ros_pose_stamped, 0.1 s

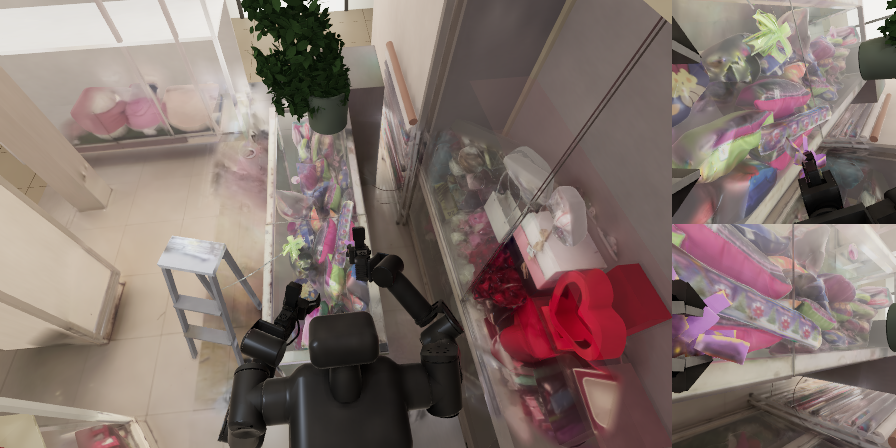R 583 -101 60, 76 1 -65, 1 -100 0, 31. L 390 104 98, 77 -36 -53, -42 -91 0, 85. Camera -114 11 1312, 54 -3 -84, -9 -100 -3
right_pose: {position: {x: 0.5834, y: -0.1014, z: 0.0601}, orientation: {x: -0.907, y: -0.007, z: -0.420, w: 0.001}}
right_gripper: {position: 0.0312}
left_pose: {position: {x: 0.3896, y: 0.1043, z: 0.0984}, orientation: {x: 0.854, y: -0.191, z: 0.473, w: 0.104}}
left_gripper: {position: 0.0854}

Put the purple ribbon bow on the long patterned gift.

right_pose: {position: {x: 0.6361, y: -0.0750, z: 0.0620}, orientation: {x: -0.905, y: -0.004, z: -0.424, w: -0.001}}
right_gripper: {position: 0.0000}
left_pose: {position: {x: 0.3894, y: 0.1041, z: 0.0982}, orientation: {x: 0.854, y: -0.191, z: 0.473, w: 0.104}}
left_gripper: {position: 0.0858}
